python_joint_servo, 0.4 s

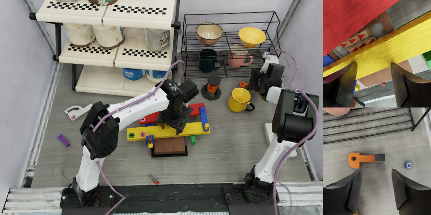R joints -16 108 61 12 -4 -4, 485 -425 67, 82 -14 -56, -17 -99 0, 50. L joints -53 116 101 -64 -5 -25, 242 -16 103, 17 -9 -98, -45 -89 0, 57. Camera -193 21 953, 53 0 -85, -2 -100 -1
right.servo_j([-0.276, 1.892, 1.069, 0.217, -0.070, -0.070])
right.gripper.move(0.050)
left.servo_j([-0.930, 2.030, 1.759, -1.117, -0.088, -0.438])
left.gripper.move(0.057)

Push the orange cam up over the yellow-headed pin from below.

right.servo_j([-0.282, 1.896, 1.053, 0.228, -0.081, -0.073])
left.servo_j([-0.932, 2.047, 1.753, -1.105, -0.073, -0.441])
left.gripper.move(0.056)
